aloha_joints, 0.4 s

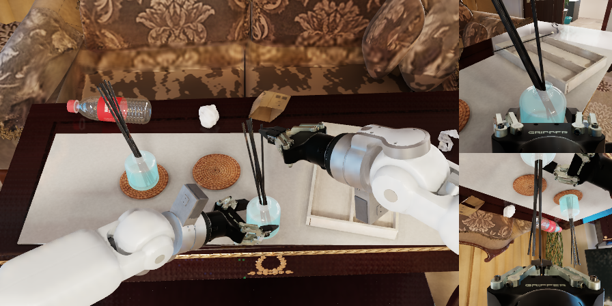R joints 48 39 -77 99 -71 20 -6, 658 -44 258, 70 60 -39, -64 77 5, 2. L joints -16 -52 64 -88 -79 17 3, 643 -52 36, 51 -71 -49, -81 -59 0, 68. Camera 8 -3 886, 69 2 -72, 1 -100 -2
[-0.280, -0.908, 1.119, -1.536, -1.383, 0.303, 0.047, 0.66, 0.840, 0.678, -1.350, 1.735, -1.242, 0.352, -0.100, 0.02]

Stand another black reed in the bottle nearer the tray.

[-0.279, -0.908, 1.121, -1.536, -1.382, 0.305, 0.046, 0.56, 0.829, 0.676, -1.350, 1.737, -1.243, 0.350, -0.104, 0.00]
